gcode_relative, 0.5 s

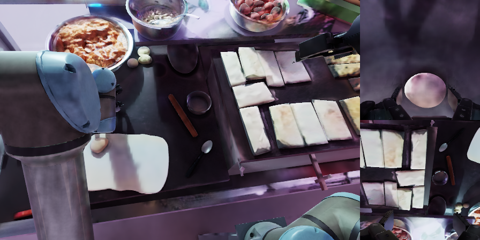R 376 -362 713, 45 1 -89, -2 100 0, 88. L 644 175 197, 37 17 -91, -42 91 0, 72. Camera 89 2 1056, 43 -14 -89, -15 -99 8

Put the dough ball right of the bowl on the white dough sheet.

T2 G91 G1 X1.8 Y1.3 Z-3.8
